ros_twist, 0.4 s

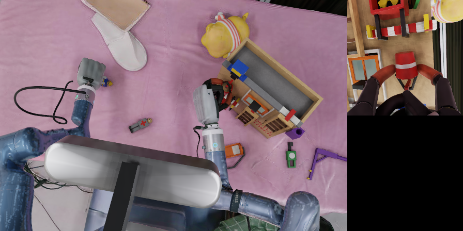R 504 -137 202, 70 -66 -27, 70 71 10, 33, tips 28 103 116, 23 131 140, 4 69 73, -14 77 67, -32 79 67. L 501 304 15, 1 25 -97, 100 -6 0, 25, tips -18 95 116, -2 118 148, 7 71 81, 25 77 72, 45 80 77. Camera 228 -36 1111, 18 4 -98, 20 -98 0

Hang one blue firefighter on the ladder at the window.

right_twist: {linear: {x: -0.016, y: 0.011, z: 0.005}, angular: {x: 0.00, y: 0.00, z: 0.00}}
right_gripper: {position: 0.049}
right_thumb: {thumb_x: 0.000, thumb_y: -0.009, thumb_z: 0.012}
right_index: {index_x: 0.000, index_y: 0.004, index_z: 0.001}
right_middle: {middle_x: 0.000, middle_y: 0.000, middle_z: 0.000}
right_ring: {ring_x: 0.000, ring_y: 0.000, ring_z: 0.000}
right_little: {little_x: 0.000, little_y: 0.000, little_z: 0.000}
left_twist: {linear: {x: -0.005, y: -0.011, z: 0.079}, angular: {x: -0.09, y: 0.00, z: -0.06}}
left_gripper: {position: 0.000}
left_thumb: {thumb_x: 0.000, thumb_y: 0.000, thumb_z: 0.000}
left_index: {index_x: 0.000, index_y: 0.000, index_z: 0.000}
left_middle: {middle_x: 0.000, middle_y: 0.000, middle_z: 0.000}
left_ring: {ring_x: 0.000, ring_y: 0.000, ring_z: 0.000}
left_little: {little_x: 0.000, little_y: 0.000, little_z: 0.000}
